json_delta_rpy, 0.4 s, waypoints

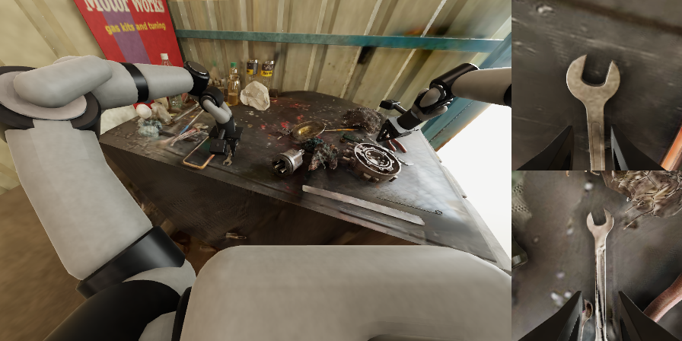R 577 -441 30, 35 12 -93, 32 -95 0, 24. L 503 152 18, -1 -1 -100, 13 99 -1, 25. Base. Camera 64 59 373, 70 0 -71, 0 -100 0

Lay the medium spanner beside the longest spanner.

{"right": {"position": {"x": 10.3, "y": 1.7, "z": -11.0}, "rotation": {"roll": 0.5, "pitch": -1.2, "yaw": 0.3}, "grip": 0.28}, "left": {"position": {"x": 0.9, "y": 11.5, "z": 54.3}, "rotation": {"roll": -0.2, "pitch": 0.2, "yaw": 0.1}, "grip": 0.29}}
